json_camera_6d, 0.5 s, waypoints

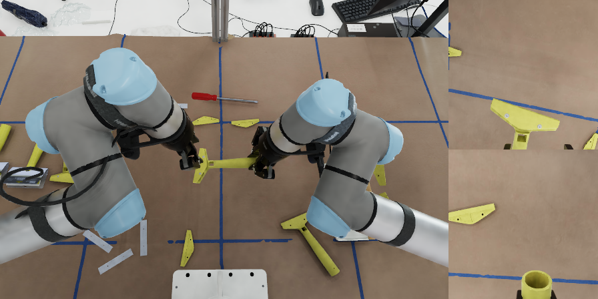R 78 34 660, -29 36 89, 4 93 -36, 28. L -69 4 601, 22 32 92, -20 -91 37, 54. Camera 779, 2 -37 -93
{"right": {"position": [0.078, 0.034, 0.660], "rotation": [0.957, 0.067, 0.282, 0.041, 0.931, -0.361], "gripper": 0.028}, "left": {"position": [-0.069, 0.004, 0.601], "rotation": [-0.954, 0.267, 0.140, -0.200, -0.909, 0.367], "gripper": 0.054}}

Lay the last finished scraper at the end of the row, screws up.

{"right": {"position": [0.076, 0.038, 0.667], "rotation": [0.955, 0.106, 0.276, 0.004, 0.929, -0.370], "gripper": 0.000}, "left": {"position": [-0.021, 0.014, 0.608], "rotation": [-0.966, 0.099, 0.240, -0.003, -0.930, 0.368], "gripper": 0.054}}
